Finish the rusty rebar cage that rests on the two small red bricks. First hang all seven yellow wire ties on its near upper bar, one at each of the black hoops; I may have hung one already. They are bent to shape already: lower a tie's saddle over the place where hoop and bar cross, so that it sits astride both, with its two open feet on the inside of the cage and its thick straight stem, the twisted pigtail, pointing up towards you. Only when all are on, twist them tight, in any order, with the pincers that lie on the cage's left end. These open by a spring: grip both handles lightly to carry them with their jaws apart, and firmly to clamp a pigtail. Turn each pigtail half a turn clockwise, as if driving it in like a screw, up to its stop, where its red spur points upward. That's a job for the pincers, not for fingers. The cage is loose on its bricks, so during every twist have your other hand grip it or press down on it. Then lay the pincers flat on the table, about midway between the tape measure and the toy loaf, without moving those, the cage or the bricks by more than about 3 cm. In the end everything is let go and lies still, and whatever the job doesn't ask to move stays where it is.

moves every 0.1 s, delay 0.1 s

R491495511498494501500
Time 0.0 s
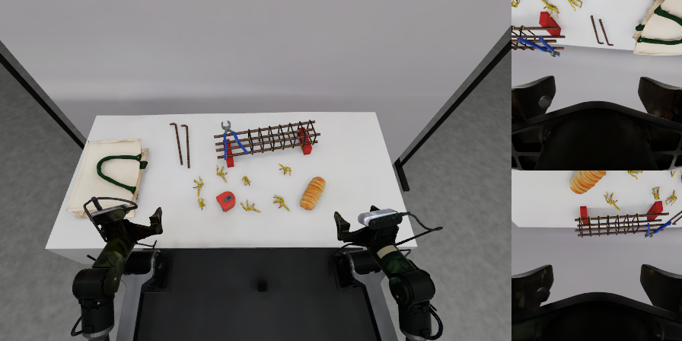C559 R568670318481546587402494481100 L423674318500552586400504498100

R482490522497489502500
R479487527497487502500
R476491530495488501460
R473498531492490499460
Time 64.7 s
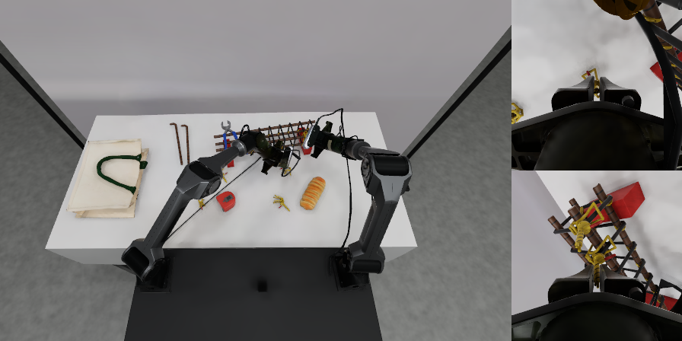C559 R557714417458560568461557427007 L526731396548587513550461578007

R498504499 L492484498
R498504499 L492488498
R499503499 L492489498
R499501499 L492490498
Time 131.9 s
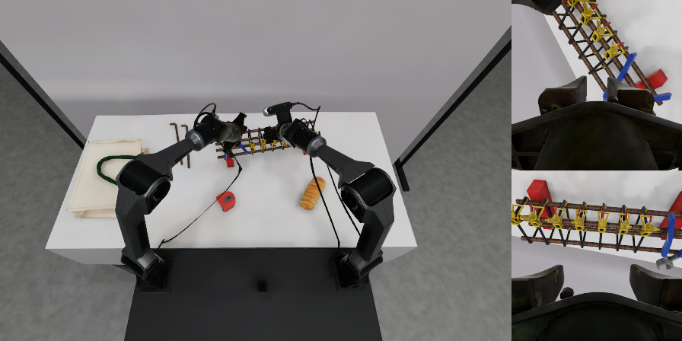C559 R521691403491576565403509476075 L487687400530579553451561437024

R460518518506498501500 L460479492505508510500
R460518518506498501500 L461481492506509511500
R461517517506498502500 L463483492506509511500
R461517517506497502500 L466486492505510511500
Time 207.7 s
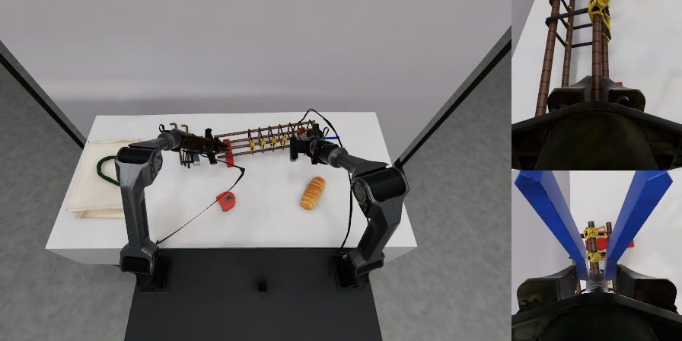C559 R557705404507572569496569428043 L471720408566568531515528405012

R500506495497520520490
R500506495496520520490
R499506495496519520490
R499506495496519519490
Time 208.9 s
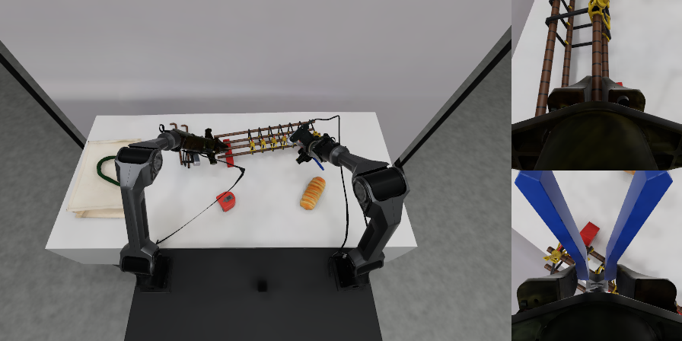C559 R553711398499582557421535449043 L471720408566568531515528405012

R494503498497519520490
R494502498497519520490
R494502498497520520490
R494501499497520520490
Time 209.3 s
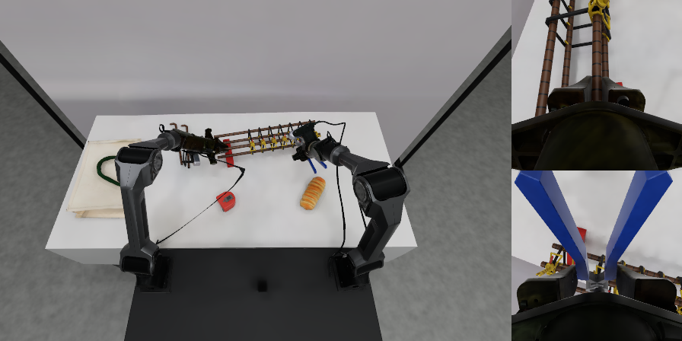C559 R550711397494584554407515466043 L471720408566568531515528405012

R494501499497520520490
R494501500497519520490
R494500500497519521490
R493500500497519520490
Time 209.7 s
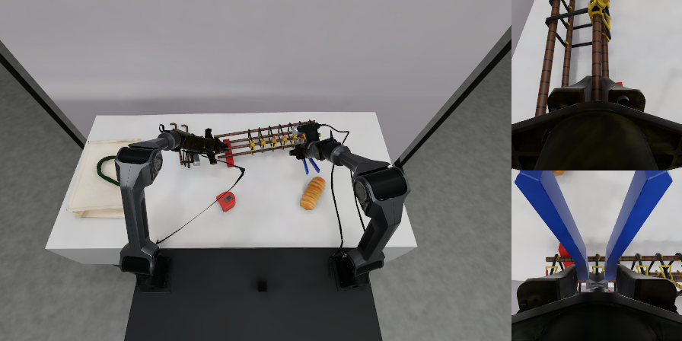C559 R547711396488584553401494486043 L471720408566568531515528405012

R493499501497519520490
R493499501497520520490
R494499501497520520490
R494498502497520520490
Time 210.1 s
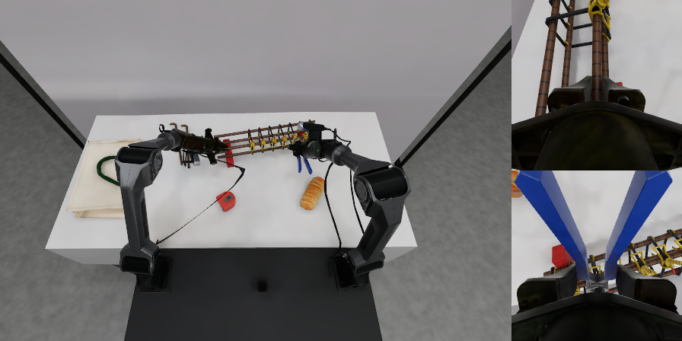C559 R544711396481583552404474507043 L471720408566568531515528405012

R494498502497519520490
R494498502497519520490
R495498503497519519490
R495497503497519519490
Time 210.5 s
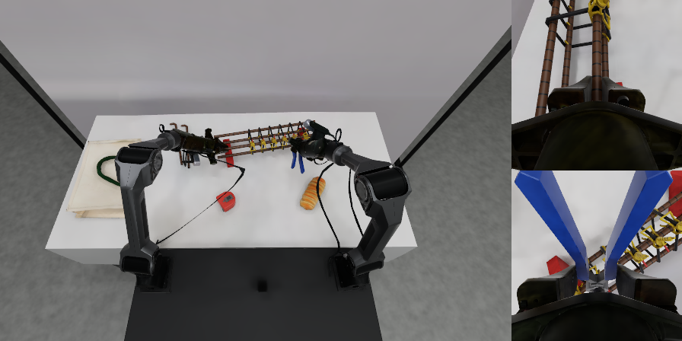C559 R541710397475581553415455528043 L471720408566568531515528405012

R495497503497519519490
R496497504497519519490
R496497504497519519490
R497497504497519518490
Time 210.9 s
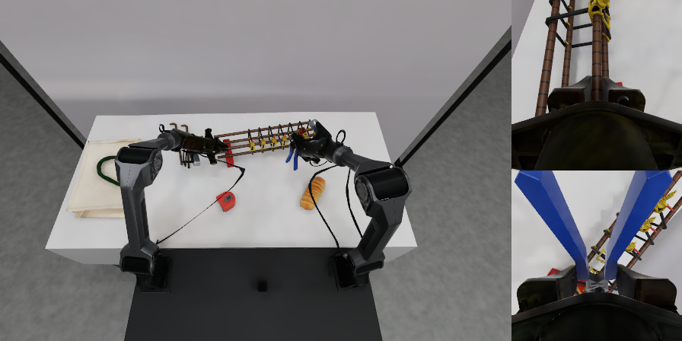C559 R538708398470577556434441546043 L471720408566568531515528405012

R497496504497519518490
R498496504497519518490
R499498503498513512490
R501499502499508507490
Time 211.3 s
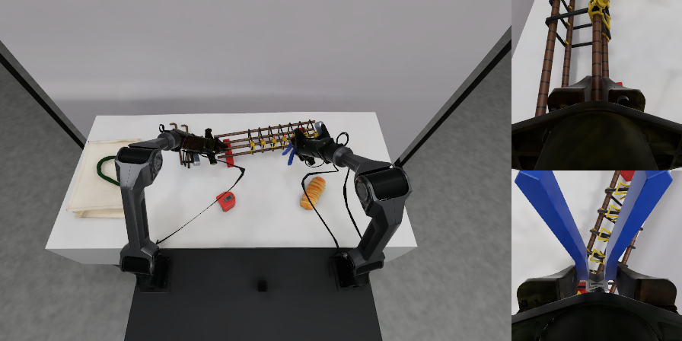C559 R536706400467573559457432560043 L471720408566568531515528405012

R502501501500503502490
R502502500
R502501500
R502501500
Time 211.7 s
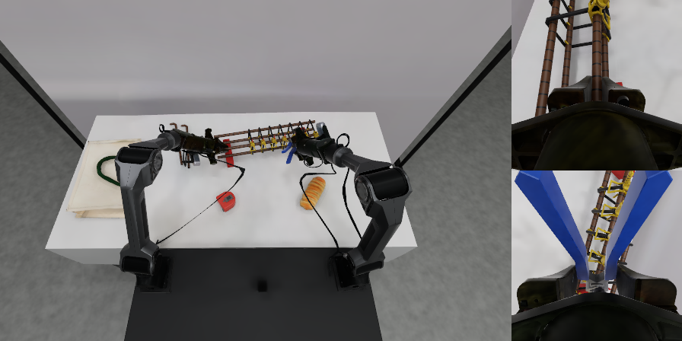C559 R536706400467573560459432560043 L471720408566568531515528405012

R502501500
R502501500
R502501500
R502501500
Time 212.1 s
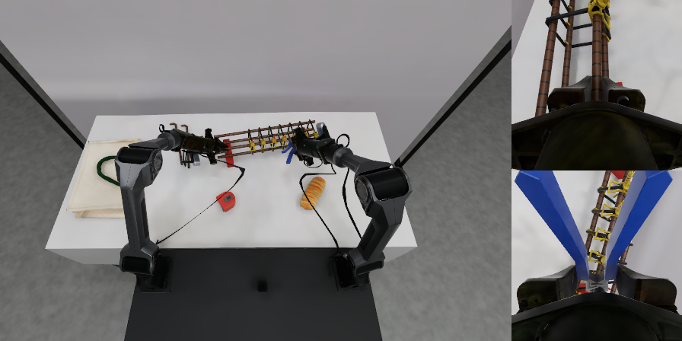C559 R536706400467573560459432560043 L471720408566568531515528405012

hold
hold
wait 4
R500500500500501500514
R500500500500501500505
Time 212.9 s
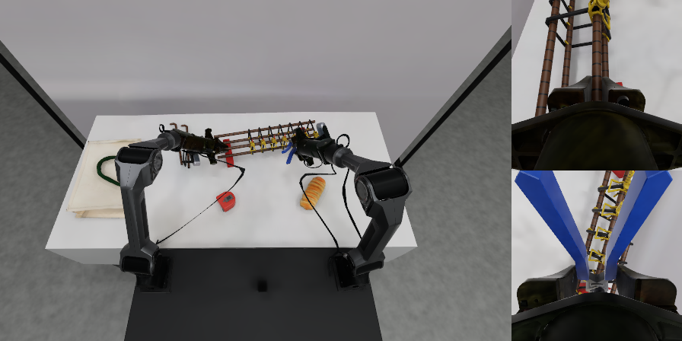C559 R537706400467573560459432560045 L471720408566568531515528405012

hold
R498498501500499500493
R497497501500499501495
R497497501
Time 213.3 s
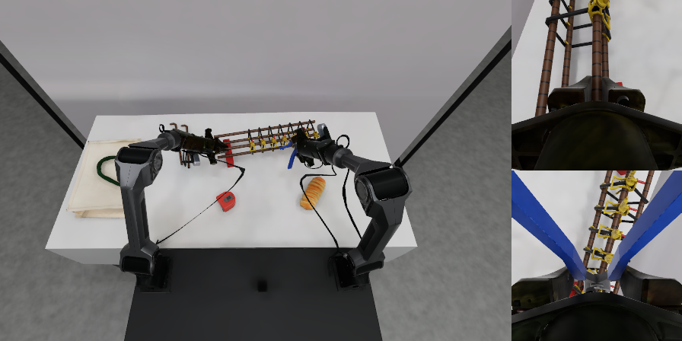C559 R537707400469573560460432562052 L471720408566568531515528405012

R497498501
R499494497501498500506
R500489493
R502481484
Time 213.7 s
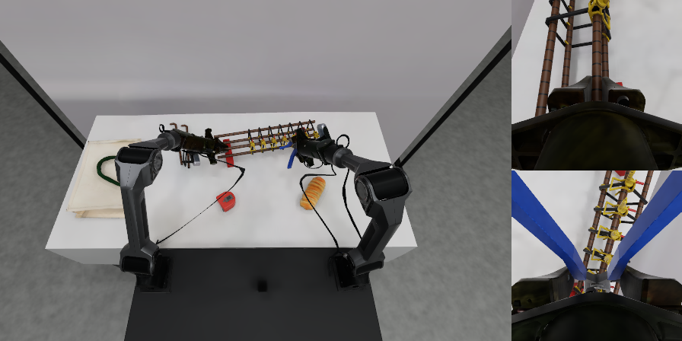C559 R537706399468573560460432561052 L471720408566568531515528405012

R504473476
R503478481508483485500
R502486489516466471500
R501494495521453459500
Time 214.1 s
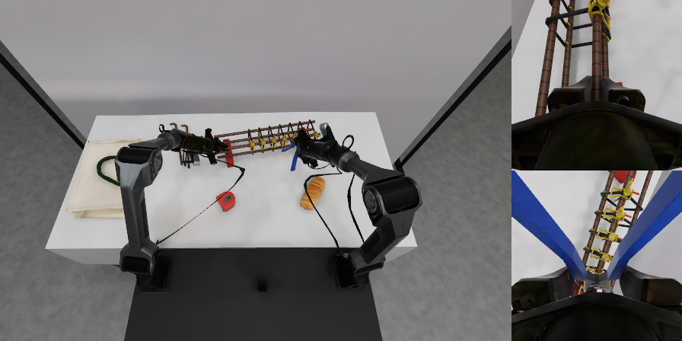C559 R538700394468573560443434550052 L471720408566568531515528405012

R500497497523449455500
R501496499524448455500
R501495499524448455500
R501496499524448455500
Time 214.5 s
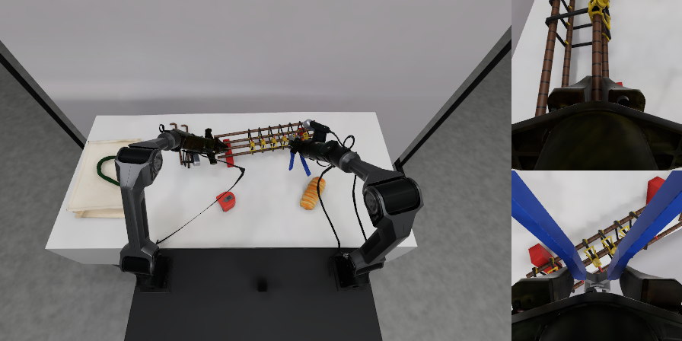C559 R539701393467574559406467489052 L471720408566568531515528405012

R501495499524448455500
R501495500524448455500
R501495500524448455500
R501495501525447455500
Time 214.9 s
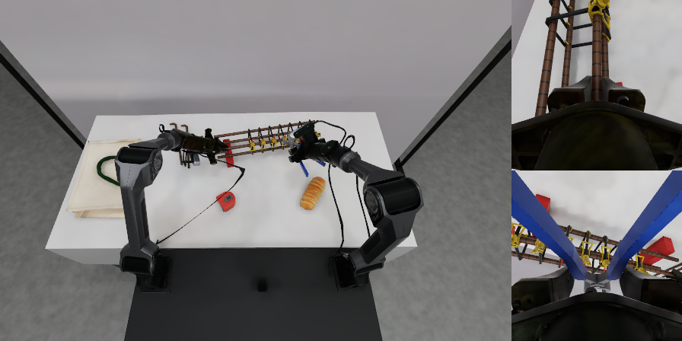C559 R540702392467574559426518435052 L471720408566568531515528405012

R501494501525447454500
R510492504519462461500
R518490507513478469500
R524489509509489474500
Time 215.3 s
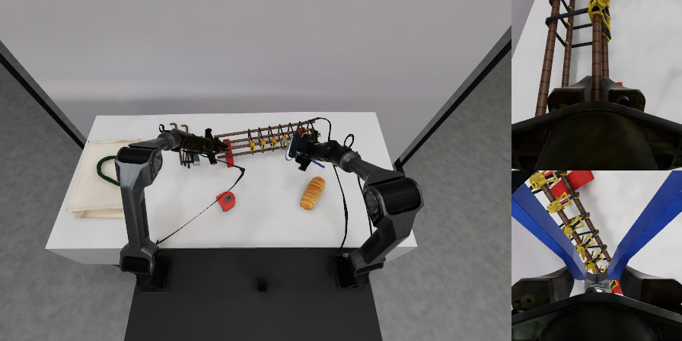C559 R543702393470576558480555419052 L471720408566568531515528405012

R526486510509494477500
R527485511510495478500
R527485510510495479500
R527485511511495479500
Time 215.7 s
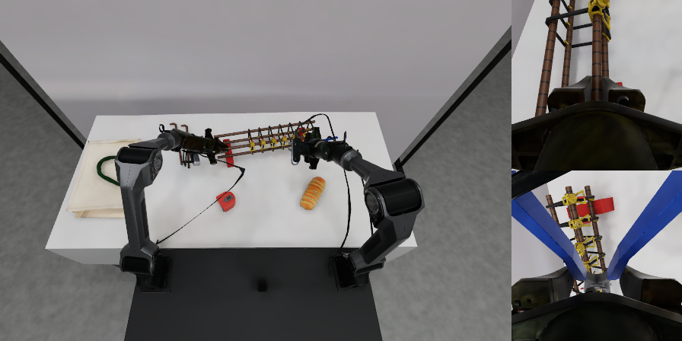C559 R552701396486578561502562422052 L471720408566568531515528405012

R528484512512495480500
R528484512512494480500
R528485511511493481500
R519488507508494487500
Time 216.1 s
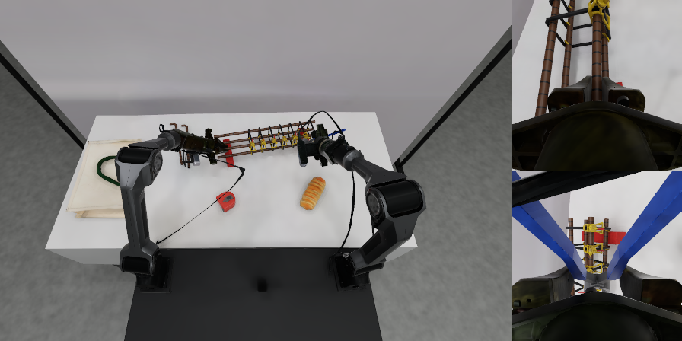C559 R562698400500573569523567429052 L471720408566568531515528405012

R515489506507495489500
R513490505506495491500
R513490505506495491500
R512490504505495492500
